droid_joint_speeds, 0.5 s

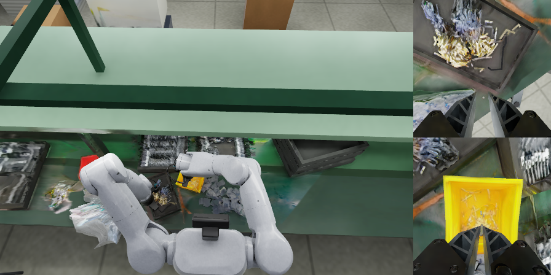R joints 9 -105 -46 -68 108 46 5, 409 129 98, 13 5 -99, 97 -23 12, 2. L joints 136 61 -77 -123 -109 11 -1, 247 317 104, 0 1 -100, -63 -78 0, 15. Camera -103 -2 1382, 52 3 -86, 4 -100 -1

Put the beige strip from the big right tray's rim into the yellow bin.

[-0.16, -0.06, -0.08, 0.17, -0.07, -0.05, 0.04, 1.00, 0.00, 0.00, 0.00, 0.00, 0.00, 0.00, 0.00, 0.80]
